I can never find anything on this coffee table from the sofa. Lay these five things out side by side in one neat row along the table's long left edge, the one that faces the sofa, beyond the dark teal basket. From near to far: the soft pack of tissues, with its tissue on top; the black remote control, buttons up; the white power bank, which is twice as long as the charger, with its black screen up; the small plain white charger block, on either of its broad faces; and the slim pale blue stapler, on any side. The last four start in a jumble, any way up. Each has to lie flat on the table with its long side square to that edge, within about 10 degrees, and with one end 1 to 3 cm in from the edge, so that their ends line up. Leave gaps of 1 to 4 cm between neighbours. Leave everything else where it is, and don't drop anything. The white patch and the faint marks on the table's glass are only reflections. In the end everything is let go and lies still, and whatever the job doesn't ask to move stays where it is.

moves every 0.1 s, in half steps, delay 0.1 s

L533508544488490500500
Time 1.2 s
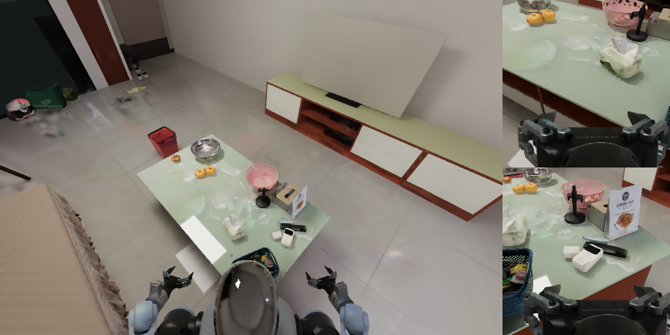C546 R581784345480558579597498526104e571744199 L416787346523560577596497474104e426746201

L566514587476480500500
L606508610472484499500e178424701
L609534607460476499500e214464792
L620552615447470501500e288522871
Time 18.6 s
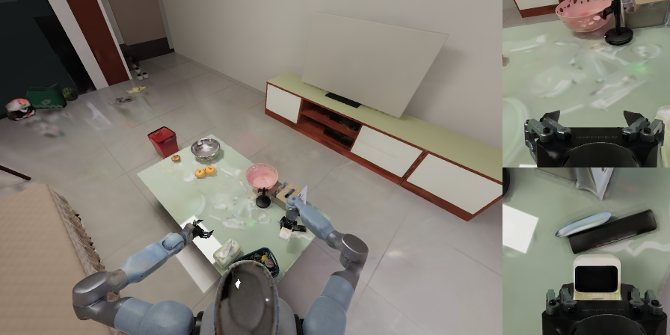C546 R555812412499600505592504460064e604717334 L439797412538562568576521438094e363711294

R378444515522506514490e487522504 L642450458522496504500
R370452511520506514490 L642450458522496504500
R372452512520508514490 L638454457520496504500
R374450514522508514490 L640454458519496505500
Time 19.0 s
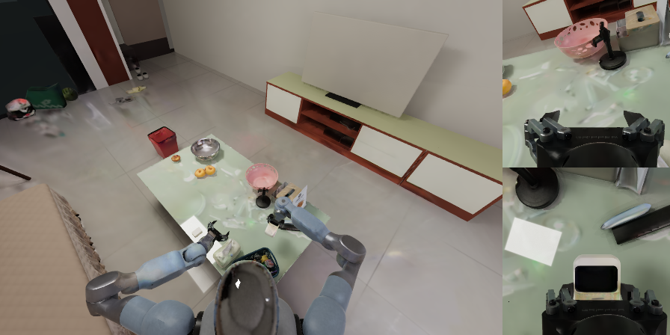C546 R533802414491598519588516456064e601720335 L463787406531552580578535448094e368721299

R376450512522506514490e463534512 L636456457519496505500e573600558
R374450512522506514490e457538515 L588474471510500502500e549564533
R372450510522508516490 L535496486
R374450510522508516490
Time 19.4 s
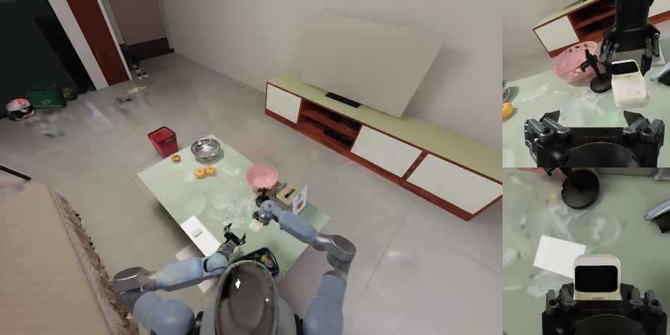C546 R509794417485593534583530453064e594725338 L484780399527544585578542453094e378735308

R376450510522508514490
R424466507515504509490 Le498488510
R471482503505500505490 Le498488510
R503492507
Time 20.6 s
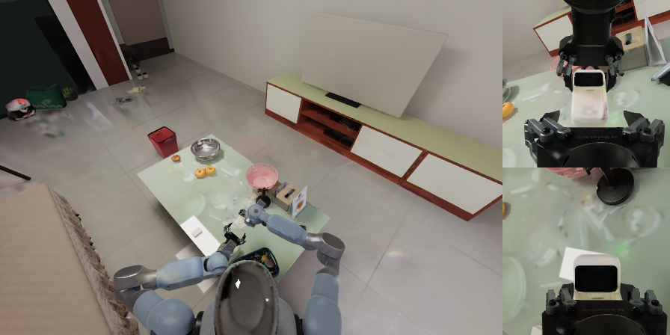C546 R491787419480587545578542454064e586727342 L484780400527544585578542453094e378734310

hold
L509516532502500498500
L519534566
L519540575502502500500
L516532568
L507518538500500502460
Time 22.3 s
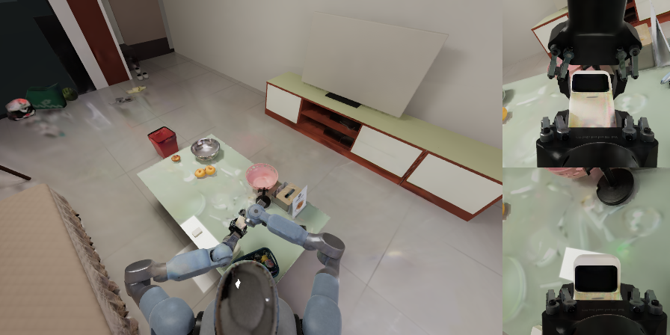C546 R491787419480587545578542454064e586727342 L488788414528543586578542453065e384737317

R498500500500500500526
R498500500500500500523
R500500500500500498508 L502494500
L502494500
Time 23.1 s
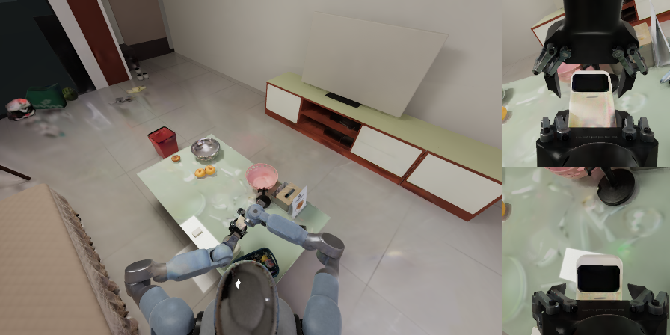C546 R490787419480587545578542454089e586727342 L488788414528544585578542453065e383736316

R532416457500492498500 L445504464491504496490
R566432471505468493484 L408530471483506495490
R590478488506444489484 L397548486477508492490
R619530507503438482488 L376556502475506493490
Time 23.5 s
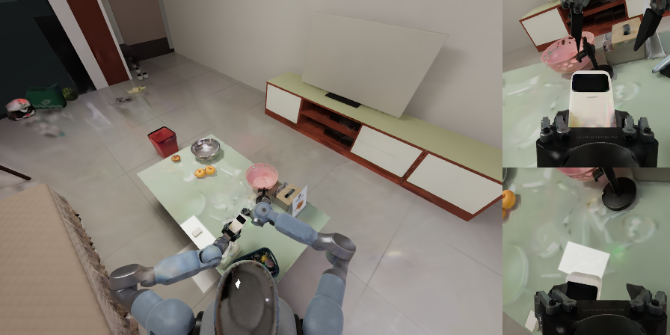C546 R500777413476587543587539469081e596722338 L477792408534550579577534445065e375729308

R611544516505436483500 L373556506475506493490
R616554521505438483500 L373554506475506493490e469466446
R622556522503438482500 L371556505475504493490e477478455
R618558521501438482500e497248528 L371558504477504494490
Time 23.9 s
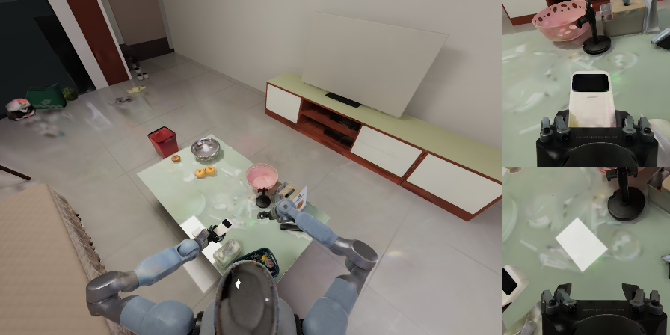C546 R519784415469589535595529510074e610717329 L457802407542561567574520436065e366720298

R646556526507426475500e460246542 L369562503475504493490
R694564530508418469500e454318530 L382570503477504494490
R718568529506412467500e452384528 L393576505481502495490
R725570524502406464500e447434533 L437592503488500498490
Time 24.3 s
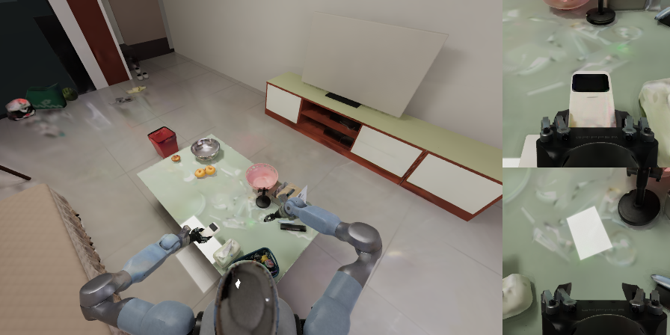C546 R528793419464589527587522543074e608689334 L435813407549568554571504430065e365717295

R723572515501402462500e442476540 L471602503
R715574512501402462500e444514543 L497586493e523554510
R701570513500408464500e446546541 L493562493e516542501
R671564522503426472500 L492524501
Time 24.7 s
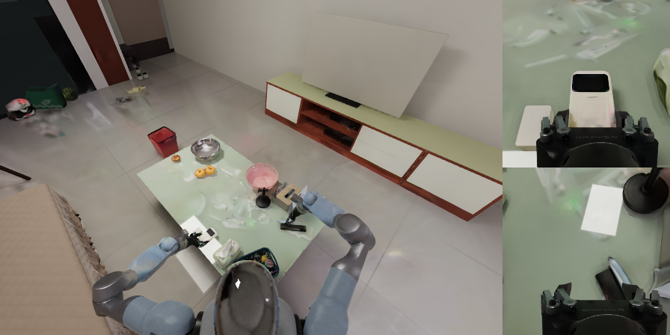C546 R563807423470595510545505589074e598685341 L428832407550571550570500429065e369725299

R633556530506436479500 L496508501
R580532520504466487500 L498504498500500500515
R530510512501494494500 L498504498500500500516
R503498505 L498504498498500500514
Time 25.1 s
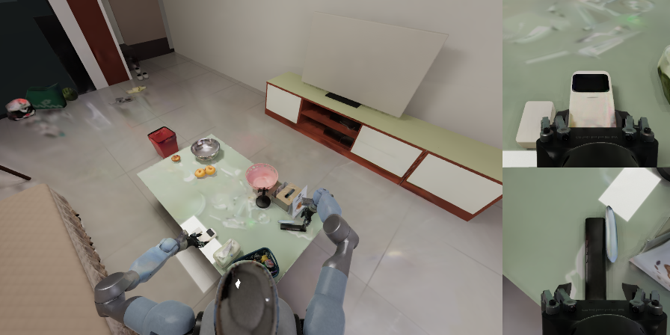C546 R584816426480598503511499599074e591697346 L427833407550570551571501429069e369727299

L497506495498500500505
L496506497
L498504498
L501504496
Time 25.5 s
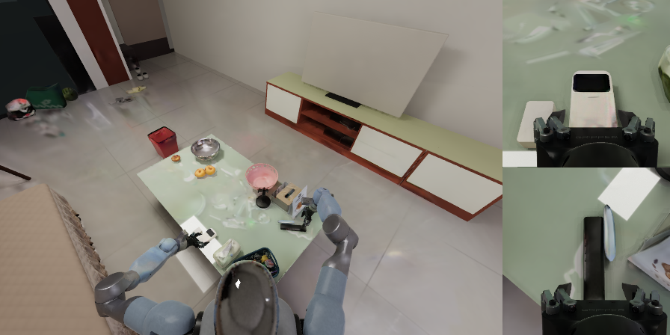C546 R585816427480598503511499599074e590698346 L427833407550570550571500429078e369727298

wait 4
R492534501 L500474498
R486570501 L500448500
R482588497 L497418506
R488580500 L501404506
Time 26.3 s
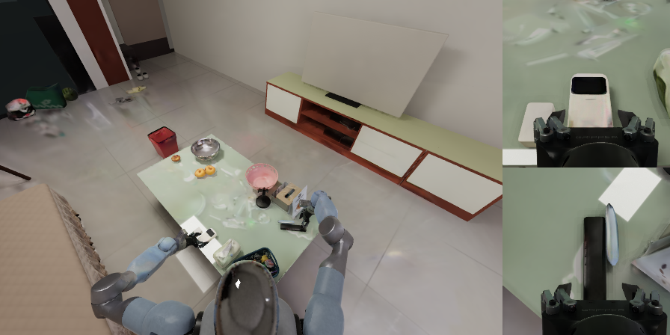C546 R582824426480598502510500599074e587704347 L427828406550571550571499429078e368724297

R493560505 L503398507
R495550503 L503398507
R501526504502500500460 L503434507
R504508503502500500460 L501472506e498500489
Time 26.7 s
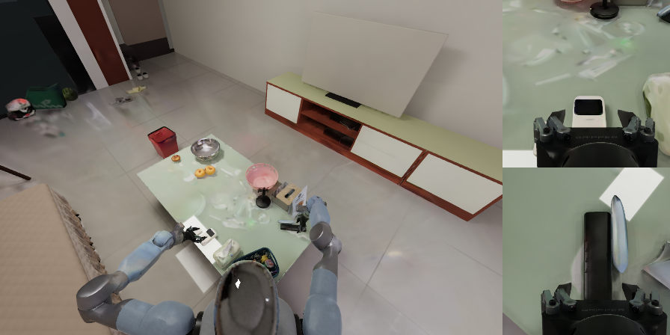C546 R580836426480598502510500599069e581716348 L427811407550571550571500429078e364717293

R505496505502502500460 Le501508494
R504498503500502500460
R504498503500500500460
R502498502500500500460
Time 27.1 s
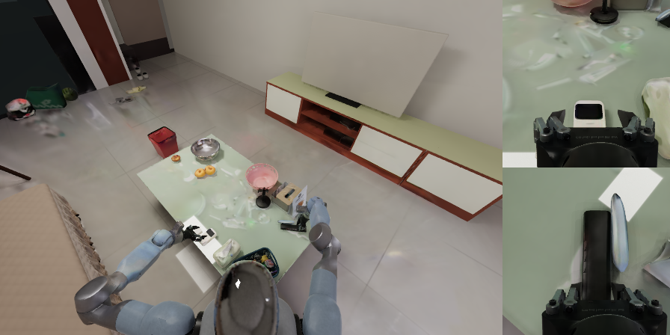C546 R580837427479598503511499599043e581718348 L427809407551570550571500429078e364717291

R500498502500500500460
hold
hold
hold
hold
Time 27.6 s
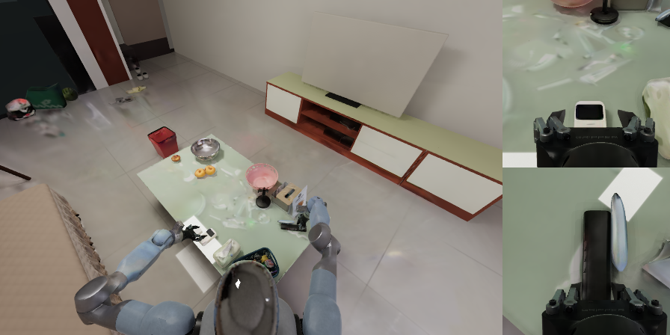C546 R580836427479598503511499599043e581716347 L427809407550570550571500429078e364717292

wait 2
R500456498 L550474495495508481494
R500410498 L599446491491518460494
R489378496500504510490 L618428497492520452495
R468384484496506520490 L609430501492518454500
R445396468493512537490 L612432498492520454500
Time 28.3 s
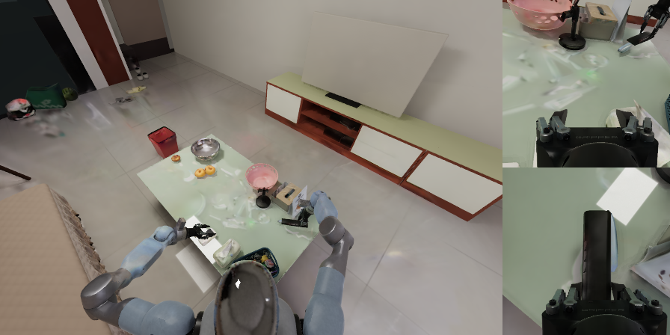C546 R579819427475597503513500599043e590701346 L446798404573557538558478422073e366721296

R427398465494518554490e587472446 L614430498492520452500e538562539
R419410453492524566490e595504434 L612432498490520452500e546570539
R408418449491526572490 L610434497490518452500
R400424444489526573490 L610434497490518452500
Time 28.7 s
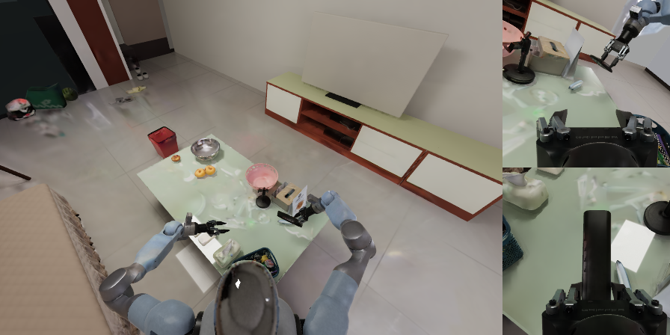C546 R564799420440580506525512596043e606696336 L470784402593529522534456417073e374732305

R403424442489526575490 L613434496490520452500
R405424442489526575490 L612434498490520452500
R403426440489524573490e554558422 L612432500490520454500e595568549
R401424440491524574490e546564425 L612434500490520454500e607566548
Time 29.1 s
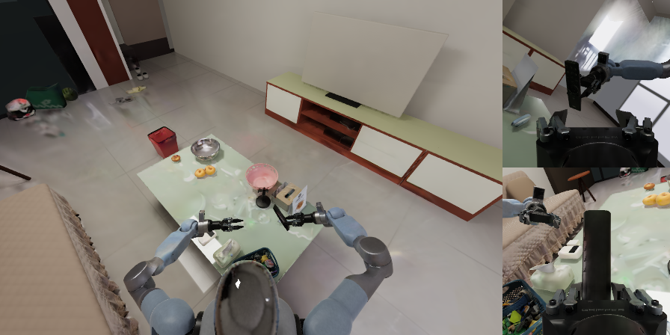C546 R548784411412544516532531589043e618701324 L491772400600500508507444418073e386742314

R401420440491526576490 L612432500490518452500
R402424436489524575490 L562464503493510472500
R402424436489524575490 L517490505497502491500
R439458457492512543490 L490502508
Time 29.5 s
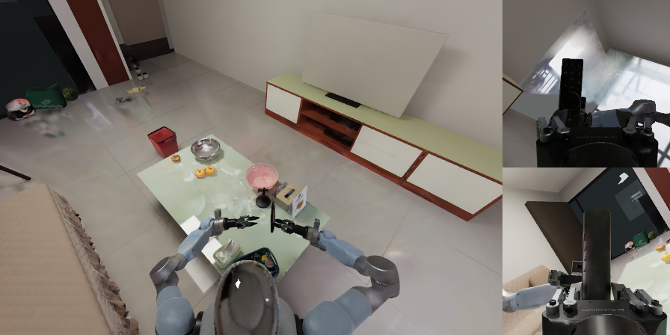C546 R527765401407489536525555580043e625714311 L511760399596472496479441422073e406753323

R472490475496500511490e500520486 L497498504
R500492500e504508491
hold
hold
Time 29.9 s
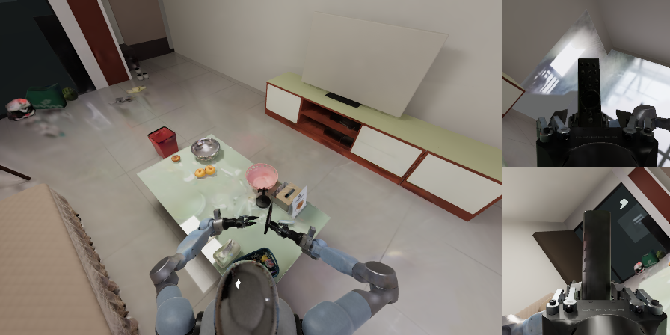C546 R522761397410479539520559578043e625719308 L511760400596472497480440422073e406753323

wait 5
L537490498
L573480499
L585472493
L570476492
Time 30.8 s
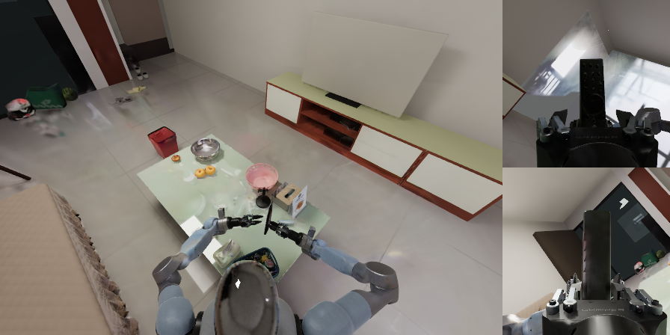C546 R522761397410479539520559578043e625719308 L519758400596472497480441422073e409754324

L537488496500500500460
L515494497500500500460
L500502500500500500460
L498502498500500500460
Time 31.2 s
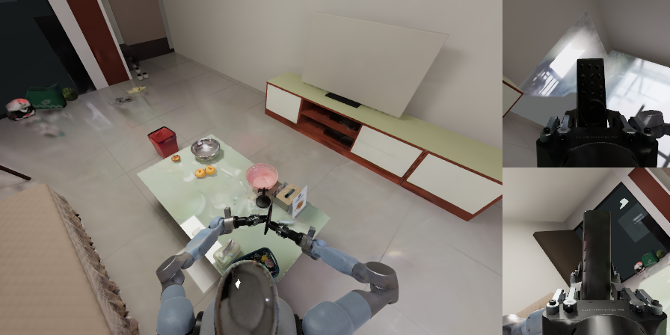C546 R522761396410479539520559578043e625719308 L526755400596471497480441422044e412755325

L498500498500500500460
L500500498500500500460
L500500498500500500460
hold
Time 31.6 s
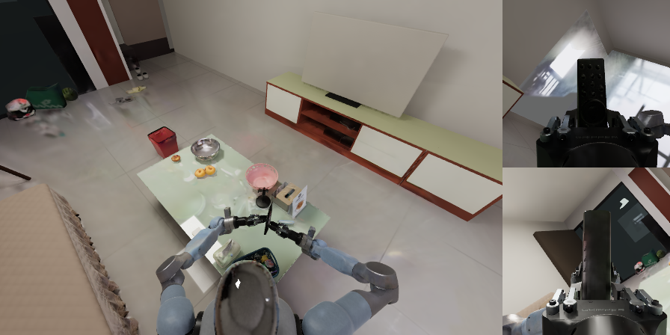C546 R521761396410479539520559578043e625719308 L526755400596471497480441422043e412755325

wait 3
R500502502500500500525
R500502502500500500525
R500500500500500500523
R498500498500500500508
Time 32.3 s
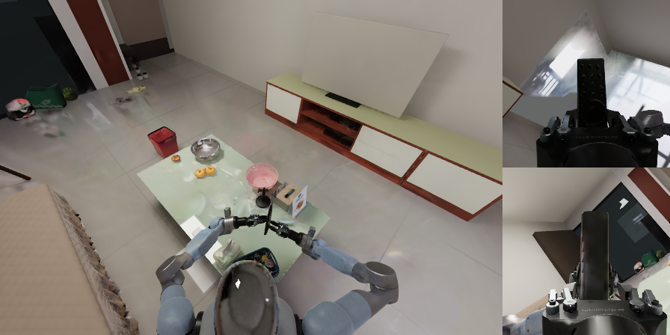C546 R522761397410479539520559578063e625719308 L526755399596471497480441422043e412755325

hold
hold
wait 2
R546514484500498498500 L463520502500498510490
R591526467501498494500 L428538503500496522490
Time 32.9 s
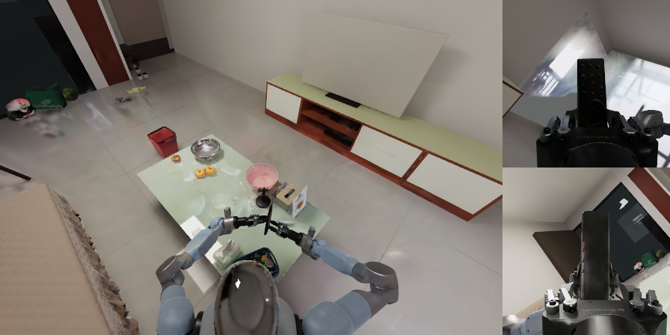C546 R523761396410479538519559578067e625719307 L525756399596472497480441422043e410754324

R610558497506494468485 L400562504502490545490
R595574525509486449485 L399572498504490560490
R580570565516482434489e490482531 L394568493505490564490
R565576579517478426500e479484551 L398566492505490566490e414438458
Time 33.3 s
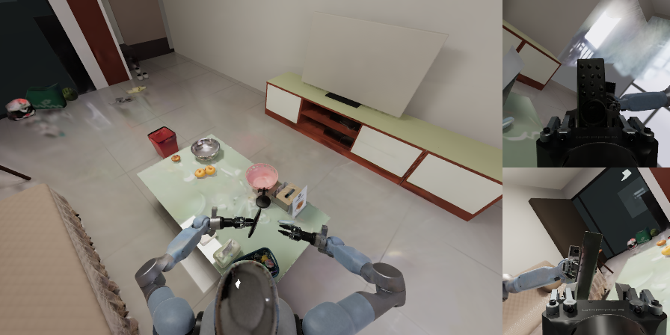C546 R541774395404502529526549583054e627714306 L505770401600506504507439421043e393745318

R558568594517480426500 L398568492505490566490
R559568592517480426500 L399562496507490564490
R560572586518478424500 L397566496505490564490
R558572585518478424500 L397568494505490564490
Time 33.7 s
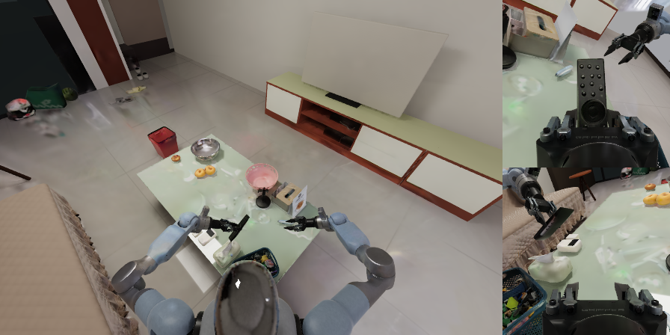C546 R551789408412544518531526591053e622710317 L485784401587547512538450422043e379735312

R556570585517478426500e438480576 L397570494505488566490e461388513
R557572581515476426500e430488573 L397570494505490566490e473348540
R554570583515478426500 L394578493502492567490e494356554
R554570583516478424500 L385588496502490567490e516380560
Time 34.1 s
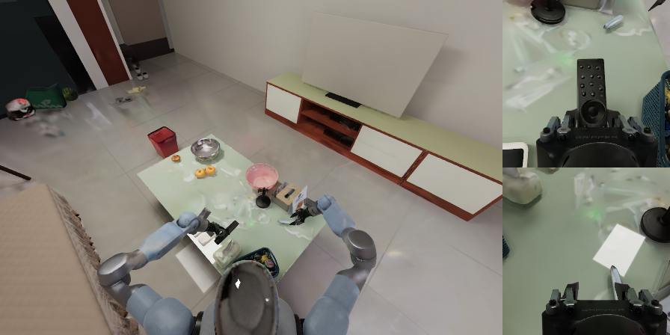C546 R564808426452587512519497598053e608706334 L463801401553582521564478426043e373715314

R532540546510486457500 L416596495501494549490
R509510516502496488500 L450600495501498531490
R515498505 L476610496500498514490
R504498503 L493612495
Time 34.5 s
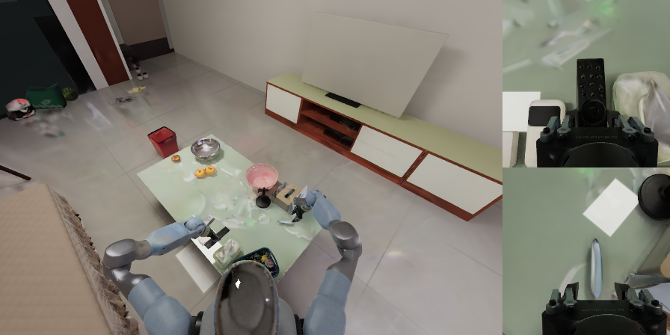C546 R570815434474596514509488599053e598704342 L449819401526594524570499429043e377704323

L495586495e527518529
L492560497e524504527
L491526503
L495508503
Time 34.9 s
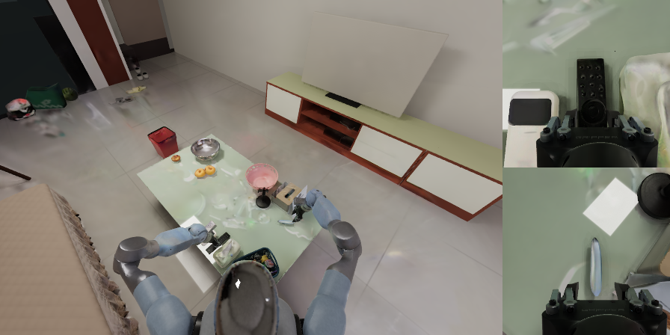C546 R570815434474596514509488599053e598704342 L448834400525594524570499429043e381708328

L499500504502500500515
L502500502502500500515
L500500500500500500513
L500502500500500500505
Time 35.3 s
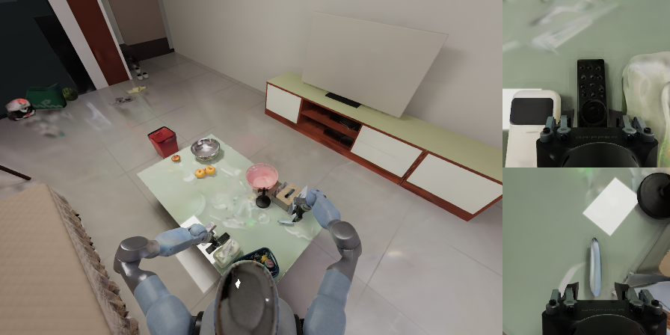C546 R570815434474596514509488599053e597704342 L448835400524594524571500429054e382708328

hold
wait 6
R491534505500502500500 L500474500
R484570511500504500500 L500448500
R479588506 L502418502
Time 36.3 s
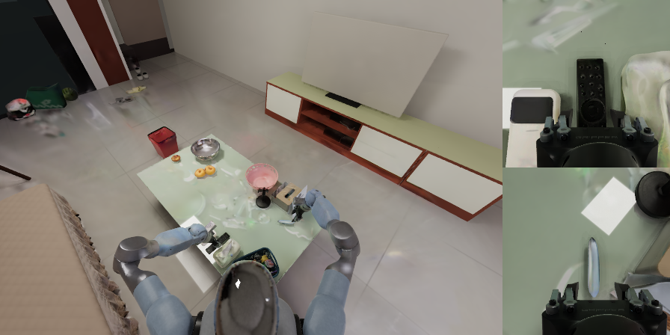C546 R569818435475596515510487599053e595707343 L448833400524594524571500429056e381707328

R486580510 L505404505e482442487
R492562513 L505398505e484436487
R494552509 L501400504
R501528504500504500460 L500440502
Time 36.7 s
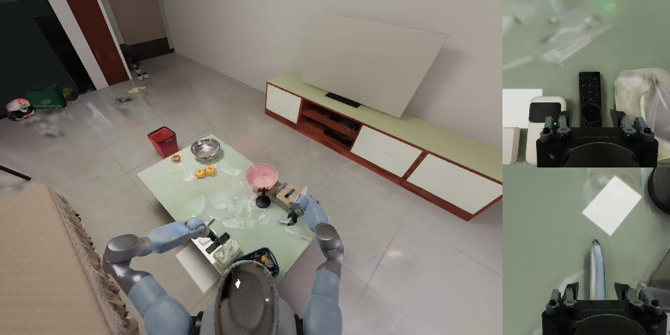C546 R564833437475596514510488599053e585718346 L448815400524594524571500429056e378698325

R506510501500504500460 L506478501
R504500501502502500460 L503498496
R502500500502500500477
R500500500500500500479
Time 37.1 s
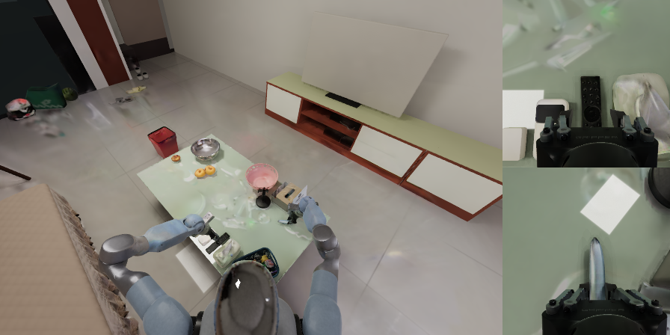C546 R565835437475596515512488599021e582720346 L448810400524594525571501429057e376695324

R500500500500500500479
R500502500500500500479
hold
hold
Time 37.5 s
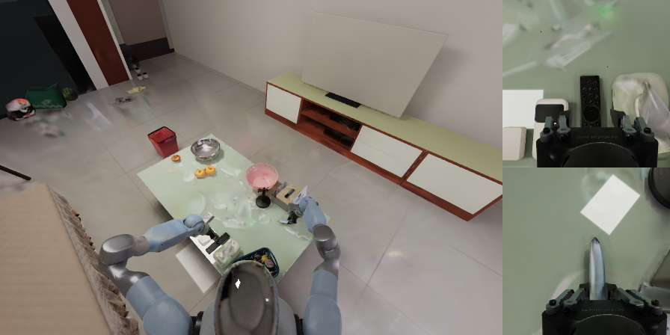C546 R565835437475596515512488599021e584719346 L448810400524594524571500429057e377694324

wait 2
R498454500 L526462513503516494495
R498408500 L550424527504532489495
R479376502502496500490 L557404545508536487500
R453384492500492500490 L555406544508536487500
R413410476500486502490 L556408540508536487500e530444526
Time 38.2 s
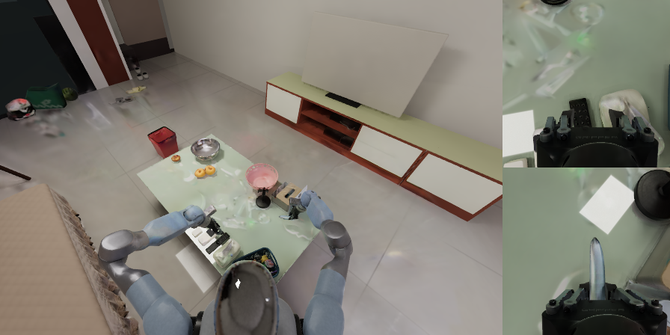C546 R565821437476596515513487598021e591709345 L457798403535591521556497417053e378690325

R393428471500484500490e515464495 L553408542508536487500e536446529
R376448464498482500490e500482502 L550408541510536488500
R364452466499482504490 L549410543508536487500
R366458466500482502490 L529446530505520493500
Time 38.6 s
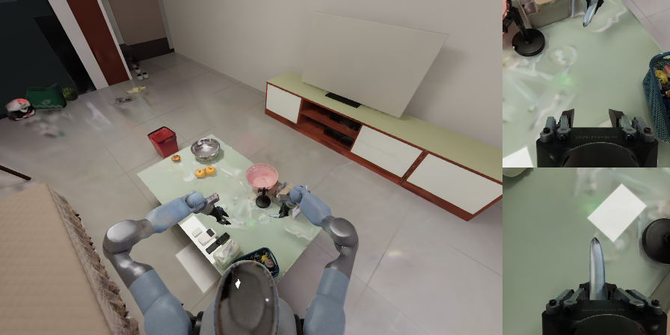C546 R543805431474596512502488599021e594700344 L471777410551585511528496404052e384680331

R370458467500484500490 L506480521
R370456467500484500490 L495502505
R372456467498482500490e456496521 L495504503
R372458467498482500490e449500521 L496504501
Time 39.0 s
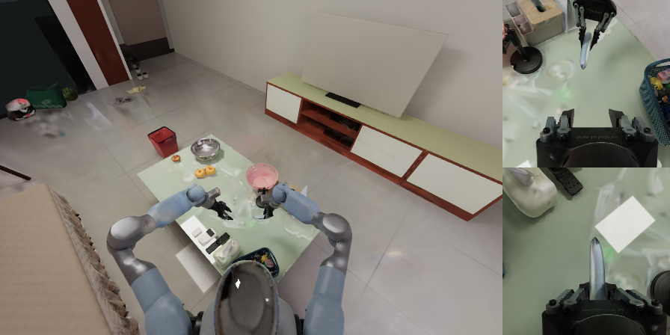C546 R518797425474596508490489599021e587696348 L473772413554584510523497403052e387679333

R370460467500484502490
R376460466500484500490 Le506488501
R376456468500484500490 Le508486503
R424472482500490500490
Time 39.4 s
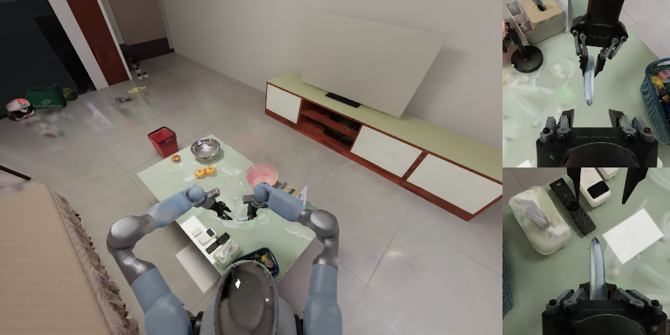C546 R492790418473596504479490597021e576695352 L472773413553584510523497403052e387678333

R478490498 L504498501
R509500508
R506500503
hold
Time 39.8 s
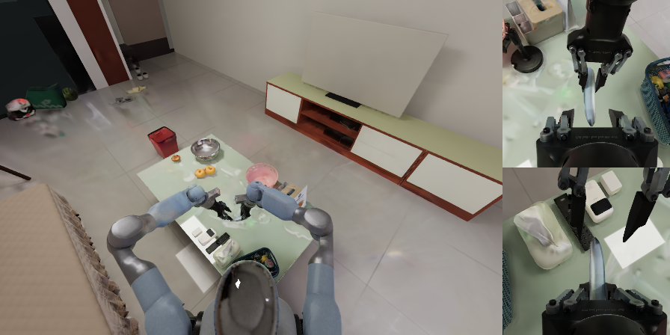C546 R486787416473596504476489597021e570694354 L473773413553584510523498403052e388677333

hold
hold
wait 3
L517532505502500498500
L537564509503500496500
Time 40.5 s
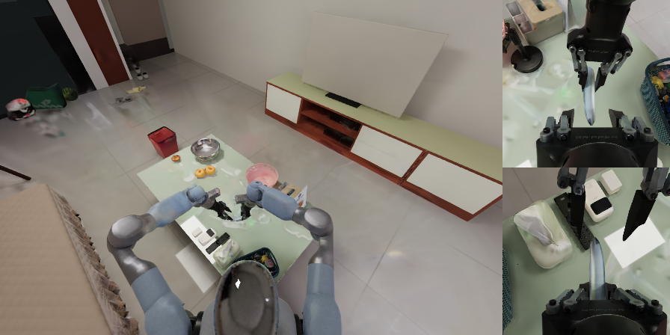C546 R486787417473596504476490597021e570694354 L473773414554584511523498403052e389678334

L544576502
L538564505
L521534506500500498460e510530514
L506512501500500500460e500520502
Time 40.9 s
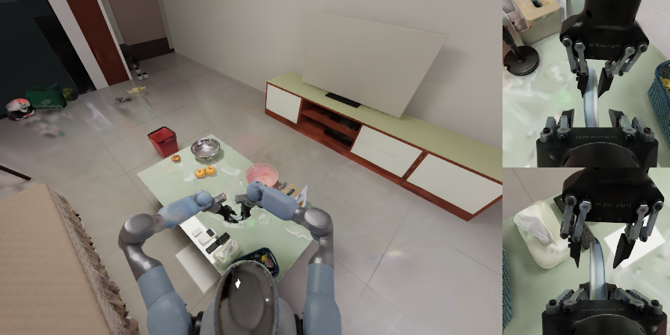C546 R486787417473596504476490597021e571694354 L481786415555583511523498403047e393683339

L498500502500498500460
L500498502500500500477
L500498500498500498480
L500498500498500500480
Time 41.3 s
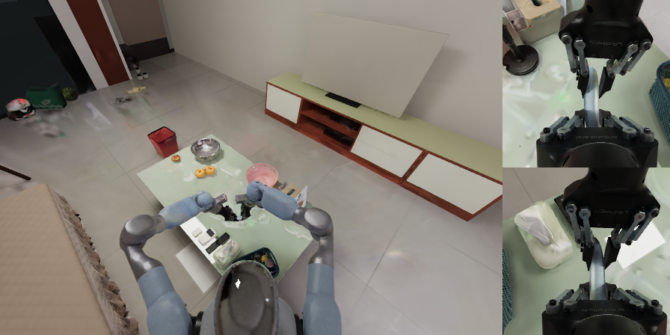C546 R486787416473596504476490597021e571694354 L481787415555583512523499403021e393686339

L500500500500500500480
hold
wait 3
R500500500500500500526
R500500500500500500526
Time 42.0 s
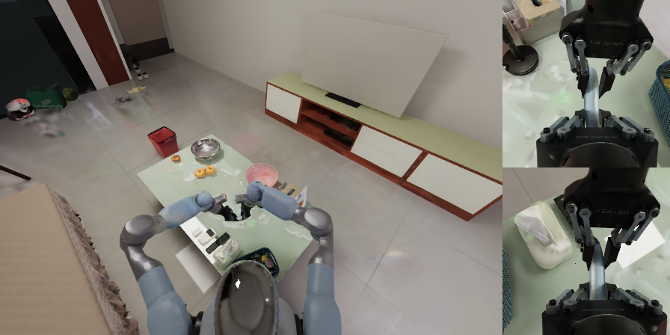C546 R486787417473596504476490597022e571694354 L481787415555583511523498403021e393686339

R500500498498500500523
R500500498498500500507
hold
R496500497
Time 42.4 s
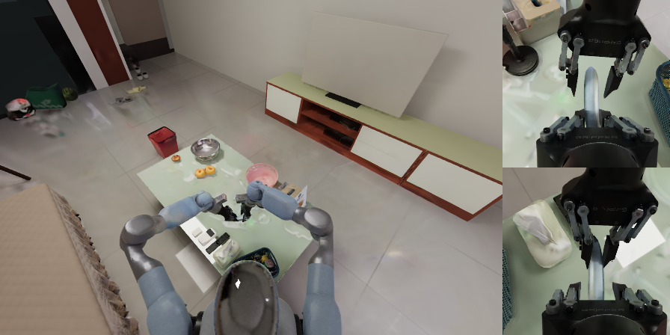C546 R487787417473596504476490597046e570694354 L481787415555583511523498403021e393686339

R496500497
hold
R515458497500502502500 L465494502500494500490
R530414493 L432488506500490500490
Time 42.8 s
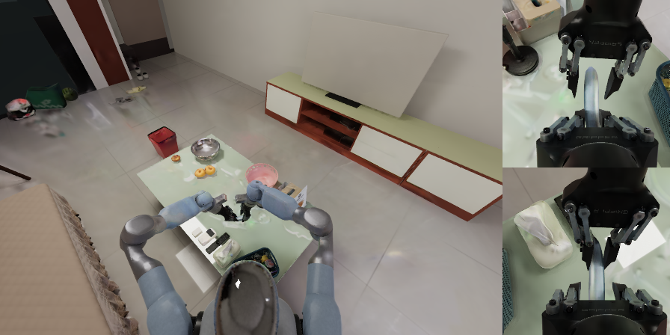C546 R487786416473596503476491597046e572693353 L480786415555583512523498403021e392686338

R549406488505512505500 L395512518500482502490
R558430474506518509500 L386540522500478502490
R569470455506522513500 L374560524499474504490e458544462
R563490452506524513500 L374562524499474504490e462550465
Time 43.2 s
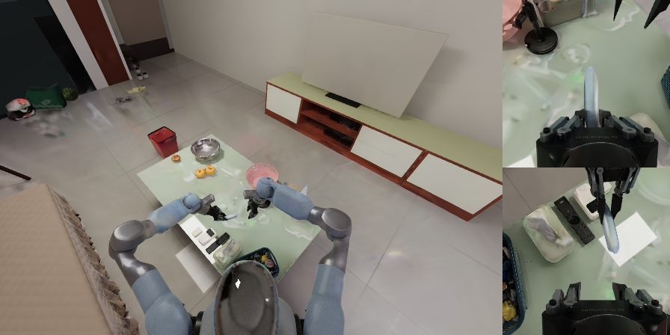C546 R496773414470595507485488598046e584687349 L464788418553583517533498406021e385687333

R562504446506526513500 L379556527500474502490
R560506446505526515500 L379554529500474502490
R564506446505526515500 L375556529500474502490
R570506451506524511500 L373560526500472502490e485544479
